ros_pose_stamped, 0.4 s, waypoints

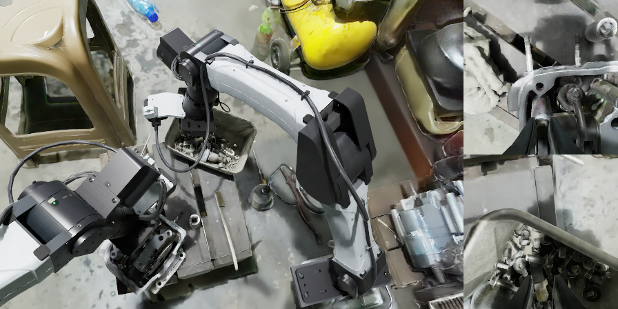R 361 -44 58, -8 20 -98, 99 -8 -10, 16. L 182 79 113, 14 -19 -97, -78 -62 1, 10. Camera 57 -2 716, 33 -18 -93, -21 -97 11
right_pose: {position: {x: 0.3612, y: -0.0443, z: 0.0581}, orientation: {x: -0.733, y: -0.672, z: -0.038, w: 0.103}}
right_gripper: {position: 0.0159}
left_pose: {position: {x: 0.1820, y: 0.0794, z: 0.1131}, orientation: {x: 0.895, y: -0.431, z: 0.106, w: 0.055}}
left_gripper: {position: 0.0105}

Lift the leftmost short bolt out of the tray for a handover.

right_pose: {position: {x: 0.3576, y: -0.0413, z: 0.0693}, orientation: {x: -0.933, y: -0.346, z: -0.001, w: 0.094}}
right_gripper: {position: 0.0162}
left_pose: {position: {x: 0.1828, y: 0.0802, z: 0.1151}, orientation: {x: 0.894, y: -0.431, z: 0.114, w: 0.055}}
left_gripper: {position: 0.0000}
